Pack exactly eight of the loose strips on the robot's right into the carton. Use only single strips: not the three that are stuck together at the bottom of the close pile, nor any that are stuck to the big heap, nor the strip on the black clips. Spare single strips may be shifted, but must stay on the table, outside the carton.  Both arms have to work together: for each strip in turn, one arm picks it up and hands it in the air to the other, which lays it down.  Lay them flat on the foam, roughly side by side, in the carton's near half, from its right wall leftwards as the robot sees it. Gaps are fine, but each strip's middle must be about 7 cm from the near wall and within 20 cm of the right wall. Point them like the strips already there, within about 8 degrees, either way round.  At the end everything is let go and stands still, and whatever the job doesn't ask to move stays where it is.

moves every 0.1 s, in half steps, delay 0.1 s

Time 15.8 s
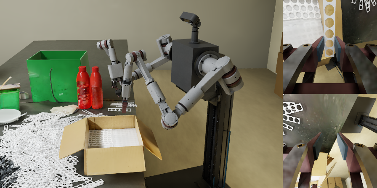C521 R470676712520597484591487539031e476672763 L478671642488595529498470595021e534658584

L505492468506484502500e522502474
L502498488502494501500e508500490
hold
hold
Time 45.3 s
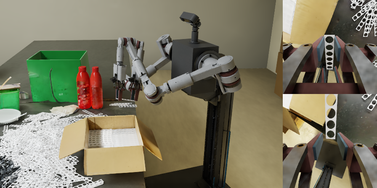C521 R489674690486593466442520579031e488676753 L468669676495599489445506584020e513639628

R506490507
R504492506
R505494504 L500498500
R505494504
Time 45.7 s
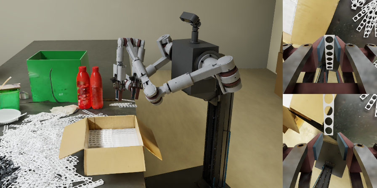C521 R490672691485593467442519579031e487675752 L468669676495599489445506584020e513640628

R505494504
R505494504
R503496503 L500498500
R503496503
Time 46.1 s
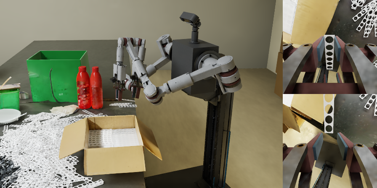C521 R491671692485593467442519579031e487674751 L468668676495599489445506584020e513640628

R502488501 L500490500
R501478498 L500482500
R500484500 L498488499
R500496500 L498496499
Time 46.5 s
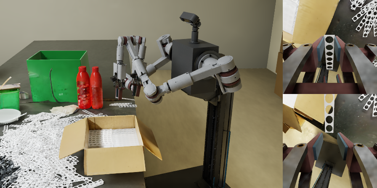C521 R491668693485593466442519579031e487672750 L468667676495599489445506584020e513639629

hold
hold
L500500496e501502498
L494502481501504498500e502504490
L489506462502510494500e503504480
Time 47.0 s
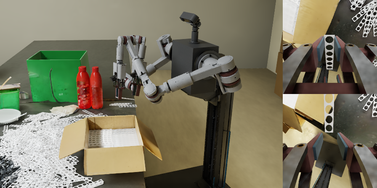C521 R491668693485593466442519579031e487672750 L468666675495599490447506584020e513639628

L484510445501512492500e505506470
L483512432502514490500e507508464
L485512420504518489500e507510458
L486514412506520489500e511510453
